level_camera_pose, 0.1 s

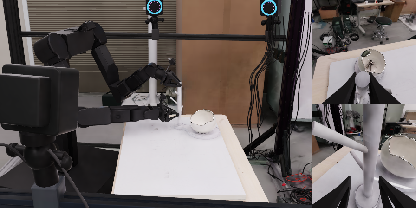R 103 718 1824, 93 16 33, 33 -2 -94, 45. L 122 558 1827, 87 42 -24, -26 -2 -97, 20. Camera 819, 0 34 94, 100 0 0
R526680706593516533533498406045 L531639707587542476474498403020

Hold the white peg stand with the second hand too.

R531682707593518533534497406046 L531639708587542476474499403000
